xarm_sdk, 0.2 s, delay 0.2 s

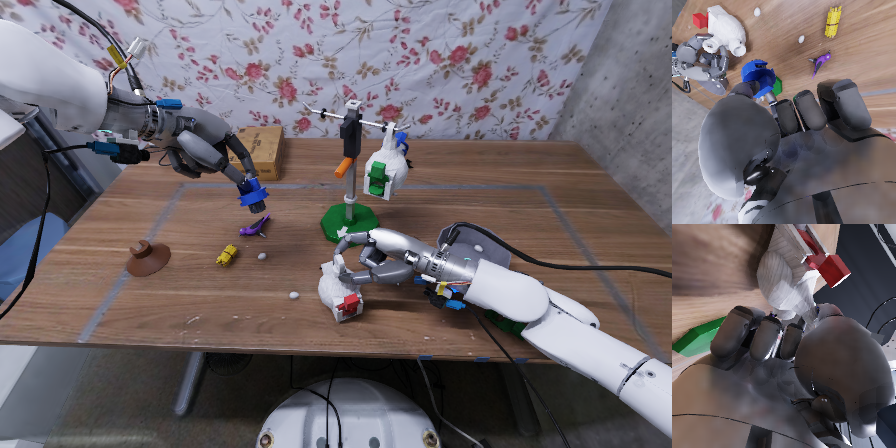R 413 24 99, -27 88 -39, -96 -30 1, 21, tips -38 -145 234, -38 -176 234, -13 -138 139, 5 -143 129, 24 -148 124. L 496 176 229, -29 -50 -82, 90 14 -41, 10, tips -51 158 221, -51 176 222, -25 148 130, -6 152 122, 12 163 111. Camera 111 24 538, 69 1 -73, 0 -100 -1
right.set_servo_cartesian([412.9, 24.1, 99.0, 179.2, 67.1, -73.6])
right.set_gripper_position(188)
right.move_thumb(-38.5, -145.4, 234.1)
right.move_index(-38.1, -175.9, 234.1)
right.move_middle(-12.8, -138.3, 139.2)
right.move_ring(5.1, -143.4, 129.3)
right.move_little(24.2, -148.4, 123.5)
left.set_servo_cartesian([496.3, 176.0, 229.2, -153.4, 24.2, 110.6])
left.set_gripper_position(92)
left.move_thumb(-51.4, 157.7, 220.6)
left.move_index(-51.4, 176.4, 221.9)
left.move_middle(-24.9, 147.8, 130.0)
left.move_ring(-5.8, 152.2, 122.3)
left.move_little(12.5, 162.8, 111.0)

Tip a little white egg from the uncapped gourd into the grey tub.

right.set_servo_cartesian([413.0, 24.2, 99.0, 178.2, 66.8, -74.5])
right.set_gripper_position(0)
right.move_index(-38.1, -175.7, 234.1)
right.move_middle(-12.8, -138.4, 139.1)
left.set_servo_cartesian([496.5, 176.2, 228.9, -153.4, 24.2, 110.7])
left.set_gripper_position(0)
left.move_thumb(-51.5, 157.4, 220.8)
left.move_index(-51.2, 176.0, 221.8)
